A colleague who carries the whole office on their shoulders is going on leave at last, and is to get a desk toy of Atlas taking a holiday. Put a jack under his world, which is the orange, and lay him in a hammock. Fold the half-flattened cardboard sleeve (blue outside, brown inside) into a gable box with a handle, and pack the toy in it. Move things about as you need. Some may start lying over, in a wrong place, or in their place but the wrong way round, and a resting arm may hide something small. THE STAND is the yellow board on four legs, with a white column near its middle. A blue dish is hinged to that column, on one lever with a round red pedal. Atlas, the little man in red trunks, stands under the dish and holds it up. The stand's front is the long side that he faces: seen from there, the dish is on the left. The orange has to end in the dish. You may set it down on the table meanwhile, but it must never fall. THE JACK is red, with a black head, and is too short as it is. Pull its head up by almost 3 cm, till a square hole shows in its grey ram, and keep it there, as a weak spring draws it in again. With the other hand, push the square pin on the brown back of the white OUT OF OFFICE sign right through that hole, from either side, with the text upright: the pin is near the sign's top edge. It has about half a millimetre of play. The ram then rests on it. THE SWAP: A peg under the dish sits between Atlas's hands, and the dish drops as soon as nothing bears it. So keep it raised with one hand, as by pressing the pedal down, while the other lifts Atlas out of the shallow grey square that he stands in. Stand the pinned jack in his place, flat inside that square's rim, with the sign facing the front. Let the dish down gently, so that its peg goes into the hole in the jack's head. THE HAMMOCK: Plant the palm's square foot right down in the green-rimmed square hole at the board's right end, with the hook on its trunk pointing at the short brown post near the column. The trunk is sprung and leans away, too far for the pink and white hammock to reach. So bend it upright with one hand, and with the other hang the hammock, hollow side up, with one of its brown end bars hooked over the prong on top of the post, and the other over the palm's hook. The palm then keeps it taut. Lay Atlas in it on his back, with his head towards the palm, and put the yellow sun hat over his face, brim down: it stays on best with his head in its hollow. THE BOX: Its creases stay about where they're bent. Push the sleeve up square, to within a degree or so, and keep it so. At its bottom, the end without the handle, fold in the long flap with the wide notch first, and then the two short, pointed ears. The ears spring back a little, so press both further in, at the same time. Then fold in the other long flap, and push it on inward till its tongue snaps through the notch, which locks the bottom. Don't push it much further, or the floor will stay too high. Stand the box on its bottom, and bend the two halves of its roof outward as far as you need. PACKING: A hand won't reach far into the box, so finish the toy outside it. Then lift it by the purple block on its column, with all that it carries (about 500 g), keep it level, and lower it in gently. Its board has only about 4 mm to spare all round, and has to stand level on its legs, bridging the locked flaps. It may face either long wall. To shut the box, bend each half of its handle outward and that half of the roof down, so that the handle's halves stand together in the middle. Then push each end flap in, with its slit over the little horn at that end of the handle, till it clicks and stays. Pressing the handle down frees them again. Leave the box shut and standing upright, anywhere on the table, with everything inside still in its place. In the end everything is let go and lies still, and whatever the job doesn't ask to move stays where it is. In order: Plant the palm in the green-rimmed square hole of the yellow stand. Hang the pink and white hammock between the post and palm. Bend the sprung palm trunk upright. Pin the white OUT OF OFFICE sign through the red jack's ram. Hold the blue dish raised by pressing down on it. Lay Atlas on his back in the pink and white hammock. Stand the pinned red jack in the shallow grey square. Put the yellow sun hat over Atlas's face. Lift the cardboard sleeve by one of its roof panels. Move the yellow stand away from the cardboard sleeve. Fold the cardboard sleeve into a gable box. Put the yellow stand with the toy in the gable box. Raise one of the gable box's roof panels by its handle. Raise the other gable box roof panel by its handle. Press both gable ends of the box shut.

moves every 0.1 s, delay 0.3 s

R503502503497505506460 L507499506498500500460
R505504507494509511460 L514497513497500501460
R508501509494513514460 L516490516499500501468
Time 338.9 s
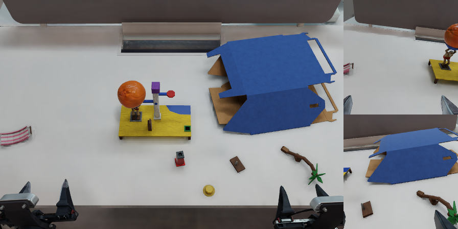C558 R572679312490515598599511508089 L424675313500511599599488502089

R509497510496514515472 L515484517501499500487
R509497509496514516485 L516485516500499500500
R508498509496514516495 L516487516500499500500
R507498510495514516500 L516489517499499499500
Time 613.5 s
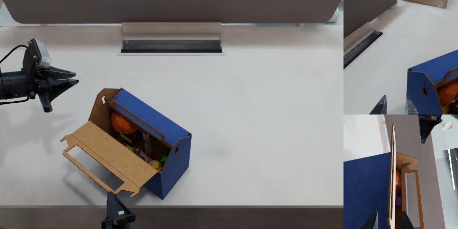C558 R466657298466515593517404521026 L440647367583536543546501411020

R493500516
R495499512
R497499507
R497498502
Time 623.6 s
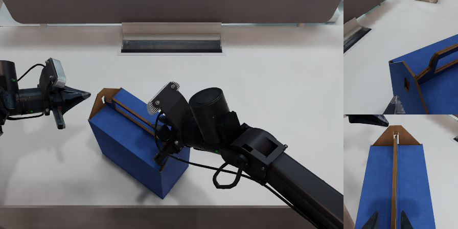C558 R489646336434555550560500580017 L447657362585536538540501409000

R523506473503505504500
R522507476504505505500
R517512487505505506500
R513519496504505505500
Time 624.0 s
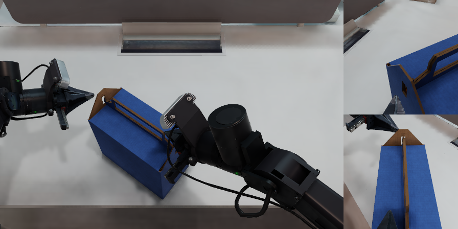C558 R496641324433551553562499579000 L448658362586535538540501408000

R510522500503504504500
R509515500503503504500
R503508504503502504500
R499506507502501502500
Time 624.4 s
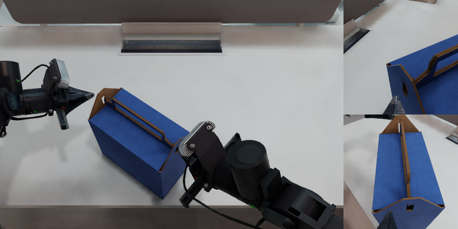C558 R502650318433546558565499576000 L448658362586535538540501408000

R498506508
R498506506
R498506505
R498505504
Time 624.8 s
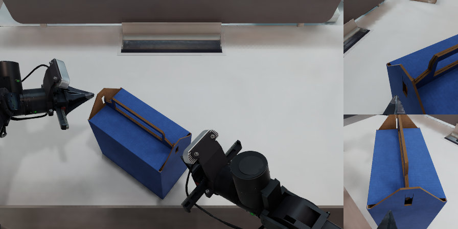C558 R503654319432543560566499575000 L448658362586535538540501408000

R498505504
R498505505501501501500
R499503504
R500500503
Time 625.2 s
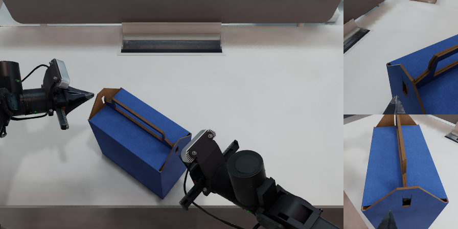C558 R502657321432543560566499575000 L448658362586535538540501408000

R501499502
hold
hold
R501499502
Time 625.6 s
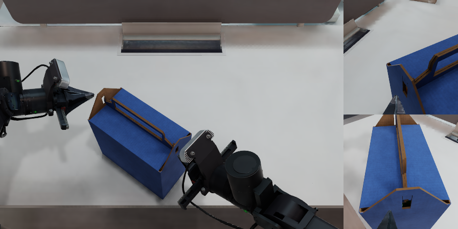C558 R501657321432542560566499575000 L448658362586535538540501408000

R501499502
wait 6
R497499503 L504500497
R494499507 L507500494
R493499509 L509500494
R492498508 L510501495
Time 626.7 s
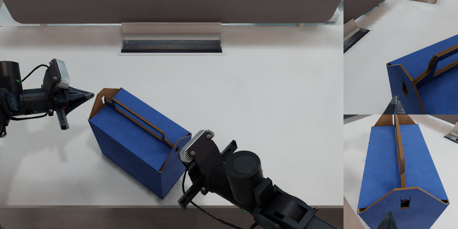C558 R501658322433542561567499575000 L448658362586535538540501408000

R491498507 L509502495
R491499507 L509502495
R491501507 L509503495
R491502507 L509503495
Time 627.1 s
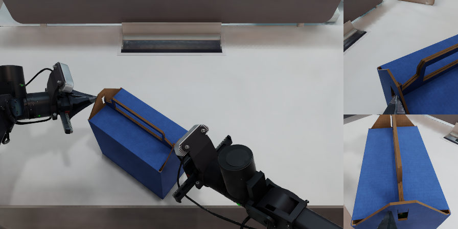C558 R498658325433542561567499574000 L452658359586534538540501408000

R492503506 L509505495
R492504506 L509506495
R494502503 L506505498
R497500501 L504504499
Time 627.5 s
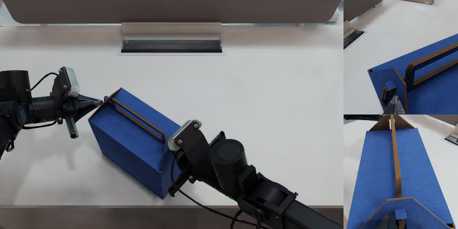C558 R496659328433542561567499574000 L455658357586535538540501408000

L505504498
R498501500 L505504497
R509495491 L494499505
R518491485 L485494512
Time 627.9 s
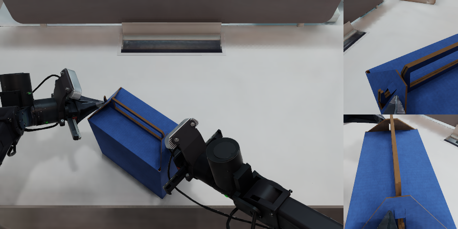C558 R495660329433542562567499574000 L455658357585534540541504409000

R522490482 L481493514
R513496488 L489498507
R510500490 L493498505
R510500489 L492496507
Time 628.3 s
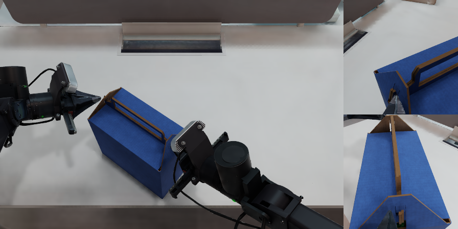C558 R499655325433540562567499574000 L451656361585535539541502409000

R511497489 L490496507
R509498490 L492498505
R507501492 L495499504
R506502492 L495499504
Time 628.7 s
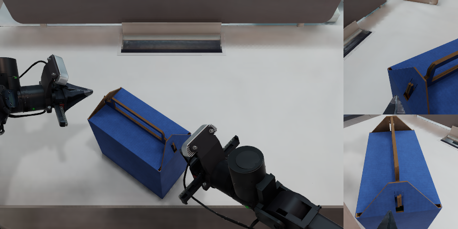C558 R503654323433541562568499574000 L448654363585535539541502409000

R506501492 L495499504
R506500493 L495499504
R506500493 L496499504
R504502494 L498500502
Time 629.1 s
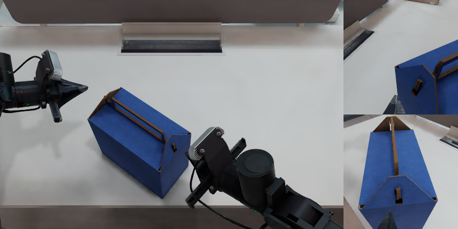C558 R506653320433541562567499574000 L444653365585536539541502409000

R501503496
R500504497
R500504497
R500504497
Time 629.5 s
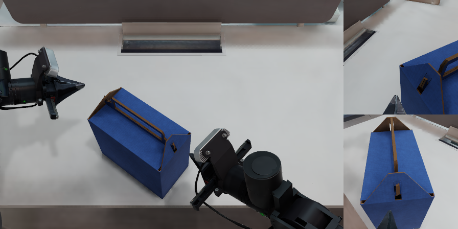C558 R507652319433541562567499574000 L443653366585536539541502409000

R500503497
R500503498
R500502498
R500502498
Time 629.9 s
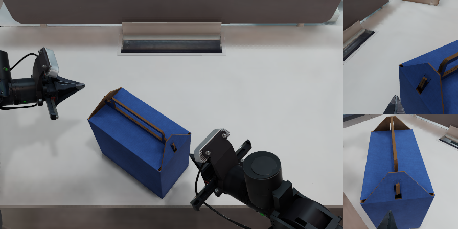C558 R507652319433541562567499574000 L443653366586535538540501408000

R500502498
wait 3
R512502498499502499540 L493501491499494501540
R525502498499505499540 L485501482498489501540
R532501498499507499540 L479500479498486503540
R531502498499506499540 L478499480499485504540
R528503498499505499540 L481503482498486503540
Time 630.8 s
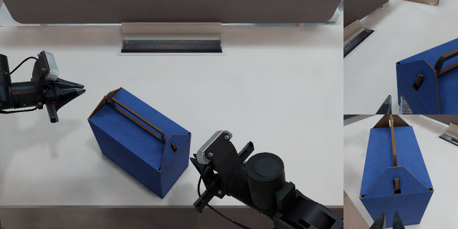C558 R510652318434542562568499573022 L442654363585535540543499410021

R524504498499504499527 L483502486498488503528
R519503498499504499511 L485502489499489503512
R510502499 L490502494499493502500
R508502499 L494501500500496502500
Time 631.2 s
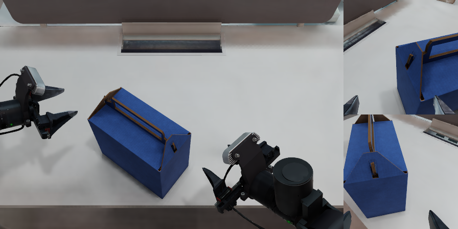C558 R523653318440542568575499566086 L435653353576538553558498418085

R510502500499502499500 L497502501500497502500
R510502499 L497502501500498502500
R508502499499501500500 L497501502
R507501499499501500500 L497501502
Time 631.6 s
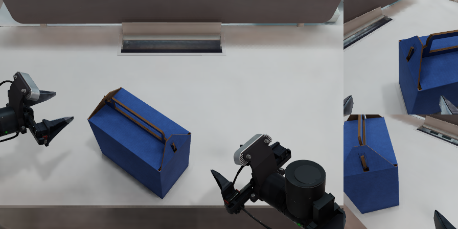C558 R527653318442543569576499564088 L433654352573539556561499421087

R507501499 L497501501
R507501499499502500500 L497502501
R505501500 L497502501
R502502500 L498502501
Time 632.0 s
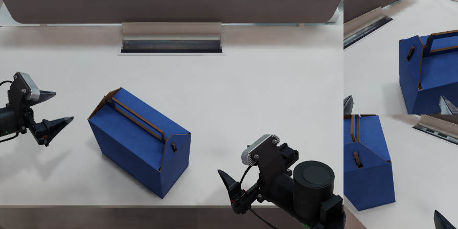C558 R531653318444544570578500563088 L433653351573539556562499421087

R501502500 L498502501
L498502501
L498502501
L498501501
